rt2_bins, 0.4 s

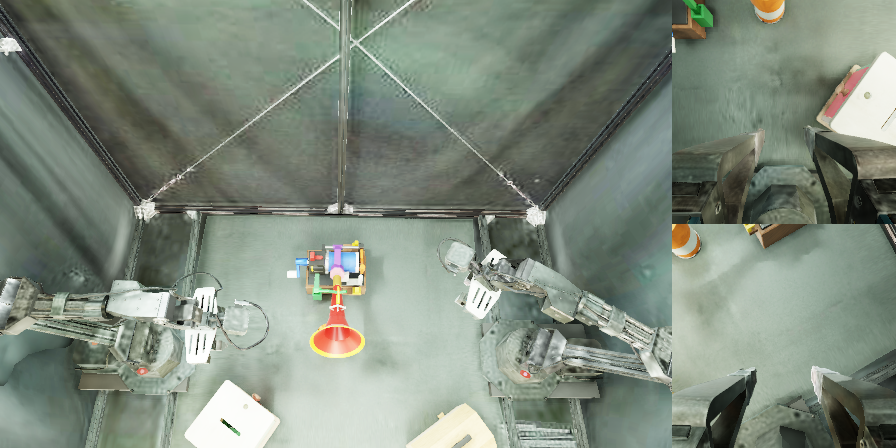R 106 -278 247, 16 28 -95, 87 -49 0, 44. L 1 254 237, 0 -30 -95, -100 -1 0, 32. Camera -229 12 1245, 45 0 -89, 2 -100 1

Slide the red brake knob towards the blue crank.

0 128 128 128 128 128 128 29 128 128 128 128 128 128 96
